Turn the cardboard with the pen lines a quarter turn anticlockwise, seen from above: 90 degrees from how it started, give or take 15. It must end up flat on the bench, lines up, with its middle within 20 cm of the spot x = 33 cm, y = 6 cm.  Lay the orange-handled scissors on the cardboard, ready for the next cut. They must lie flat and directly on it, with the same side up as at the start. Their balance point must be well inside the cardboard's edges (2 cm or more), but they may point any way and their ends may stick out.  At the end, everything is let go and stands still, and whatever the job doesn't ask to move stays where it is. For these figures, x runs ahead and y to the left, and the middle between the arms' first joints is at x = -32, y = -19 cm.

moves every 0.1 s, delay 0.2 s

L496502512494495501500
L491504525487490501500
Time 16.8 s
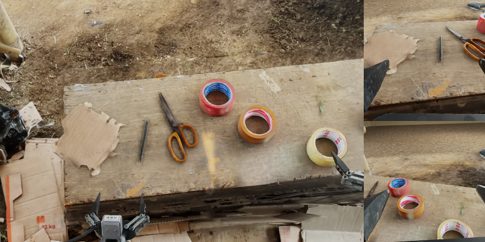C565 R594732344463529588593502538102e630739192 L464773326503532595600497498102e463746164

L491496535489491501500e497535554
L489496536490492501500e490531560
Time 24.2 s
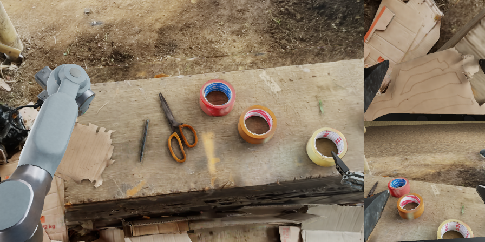C565 R594732344463529588593502538102e630739192 L415800376473596503560514578102e428701288

L499500481500491498500
L502494492500496499500e494508492
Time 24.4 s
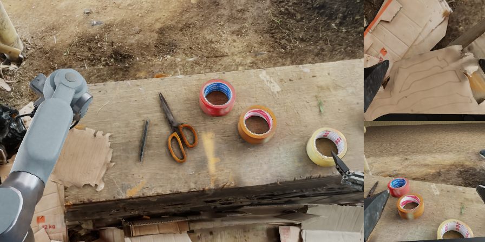C565 R594732344463529588593502538102e630739192 L415800372473596501555514583102e425701286

L503488501e499506497
L517487496500498502500
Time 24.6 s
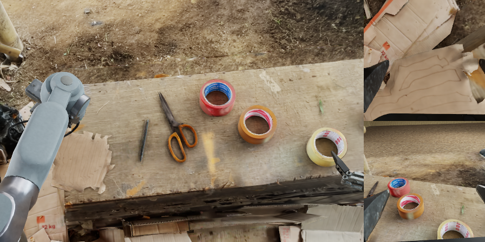C565 R594732344463529588593502538102e630739192 L414800367474597499548514586102e422702283

L525488485500497507500
L527492487500499506500
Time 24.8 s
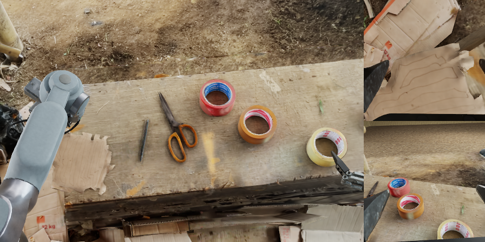C565 R594732344463529588593502538102e630739192 L414798367473596498547515587102e422703282

L525493484501500504500
L524492479503499504500
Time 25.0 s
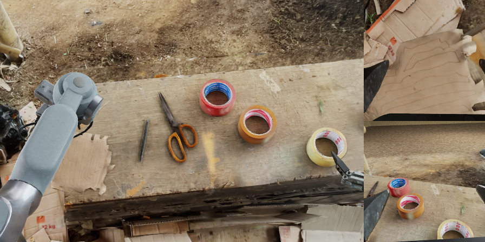C565 R594732344463529588593502538102e630739192 L419796364468595497544518588102e421703282

L527493478503500503500
L530496477505501499500
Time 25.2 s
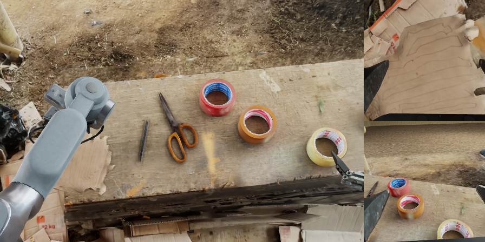C565 R594732344463529588593502538102e630739192 L423794360465594497541518589102e420703281

L528497477508501497500
L526498476508501497500e480491480
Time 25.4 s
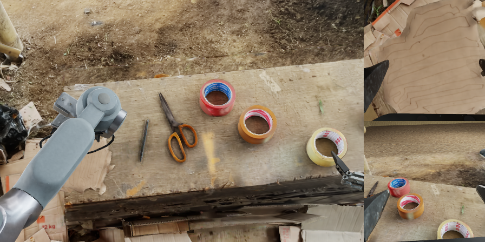C565 R594732344463529588593502538102e630739192 L429793355464593500541516590102e417702278

L530502478508502494500e481492480
L526502482508502492500
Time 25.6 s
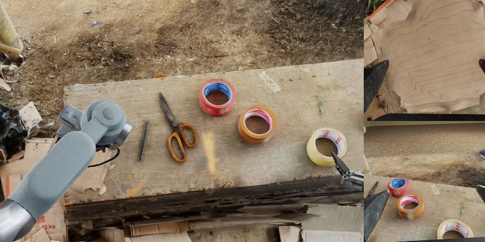C565 R594732344463529588593502538102e630739192 L433793350465594505540510591102e413701274

L521503483507501492500
L515503488504501495500
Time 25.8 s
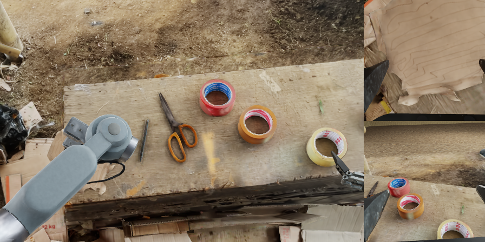C565 R594732344463529588593502538102e630739192 L439793347470595511541503591102e410700270

L513503491502501495500
L513504494503500494500
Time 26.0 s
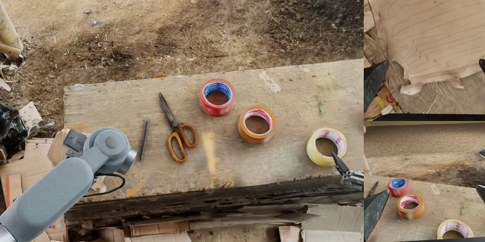C565 R594732344463529588593502538102e630739192 L442794344474595515542497591102e407701266

L510504494503500495500
L509504494502500496500
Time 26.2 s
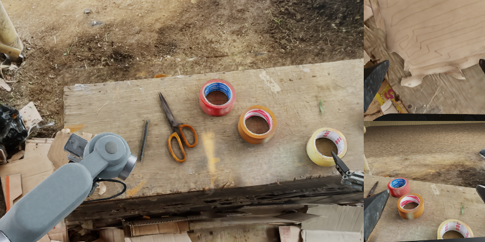C565 R594732344463529588593502538102e630739192 L444795343476596516542495591102e406701264

L508502496502500496500
L508502496501500496500
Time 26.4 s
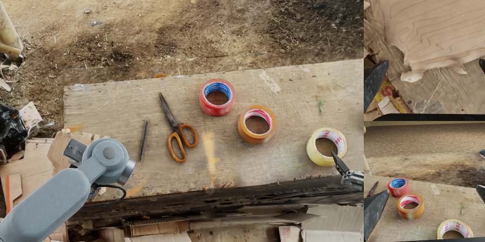C565 R594732344463529588593502538102e630739192 L446796341480596519542491590102e405702262

L507502496501500497500
L507502497502500497500
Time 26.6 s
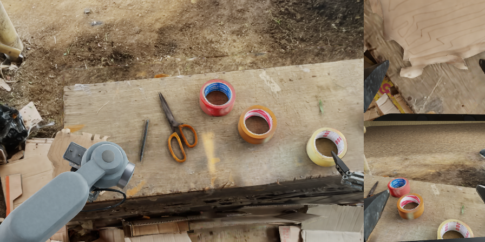C565 R594732344463529588593502538102e630739192 L448797340483596520541489590102e404702260

L505501497502500497500
L503500498
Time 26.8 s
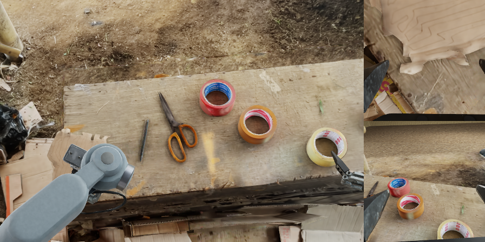C565 R594732344463529588593502538102e630739192 L449798340485597521541487590102e404703259

hold
hold
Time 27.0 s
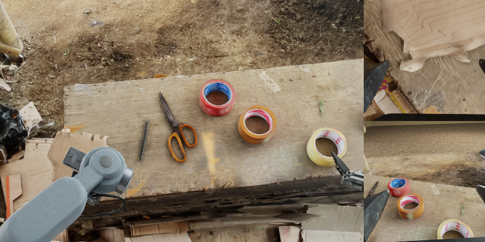C565 R594732344463529588593502538102e630739192 L450798339486597522541486590102e403703258

hold
hold
hold
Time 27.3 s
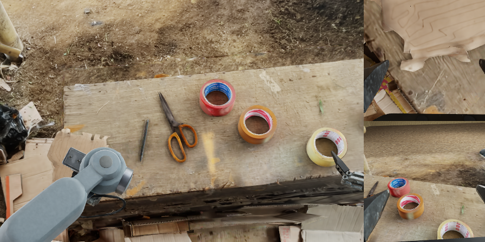C565 R594732344463529588593502538102e630739192 L450798339486597522541486590102e403703258

hold
hold
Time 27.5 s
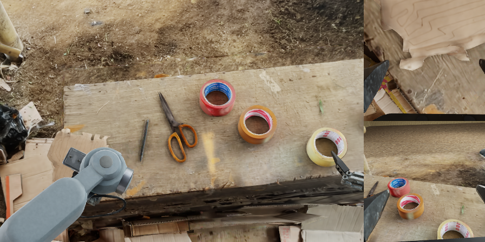C565 R594732344463529588593502538102e630739192 L450798339486597522541485590102e403703258

L497502498499502500500
L494505496499504500500
L494506498
L497507501
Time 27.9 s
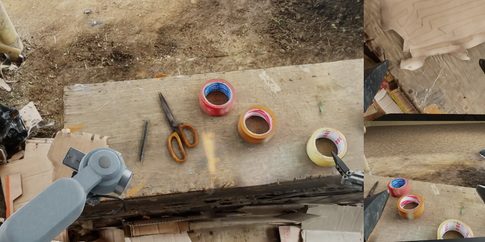C565 R594732344463529588593502538102e630739192 L450798339487597522543485589102e403703258

L500504512500497501500
L501502520500494501500
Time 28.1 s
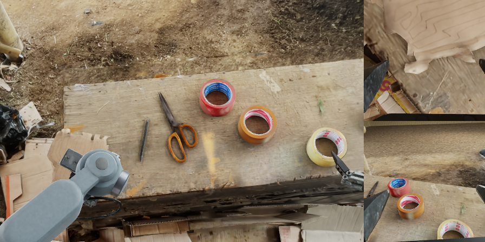C565 R594732344463529588593502538102e630739192 L449799339488597522544486589102e403703257

L500500525500491500500e515514517
L497498528501489500500e516514518
